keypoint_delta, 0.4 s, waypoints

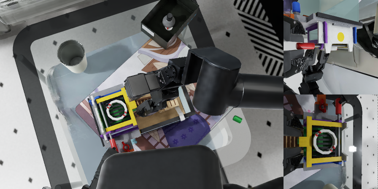R -12 989 189, -47 87 -16, -33 0 94, 22. L -80 998 51, 45 0 89, -1 -100 1, 15. Camera 1174, 0 98 21, 100 0 0

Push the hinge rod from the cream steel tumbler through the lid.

R500500500493500521507500480 L496500511499515500498485500
